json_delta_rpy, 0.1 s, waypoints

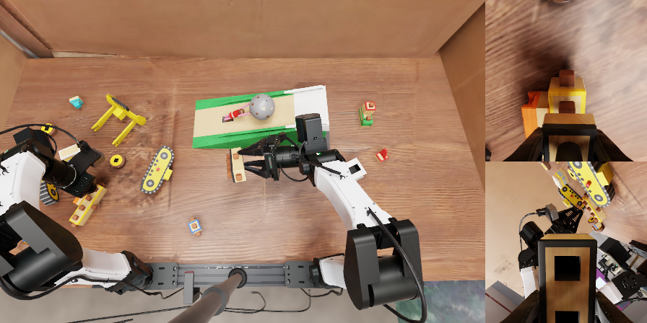R 287 -35 189, 2 97 -24, -69 -16 -71, 31. L 248 415 76, 1 -2 -100, -46 -89 2, 31. Camera 53 -33 850, 33 0 -95, -1 -100 0

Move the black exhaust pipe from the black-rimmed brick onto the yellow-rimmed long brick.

{"right": {"position": {"x": -0.7, "y": 0.2, "z": -0.7}, "rotation": {"roll": 0.5, "pitch": 0.3, "yaw": 0.5}, "grip": 0.00}, "left": {"position": {"x": -0.2, "y": 3.5, "z": -7.3}, "rotation": {"roll": 0.6, "pitch": 0.9, "yaw": 1.0}, "grip": 0.00}}
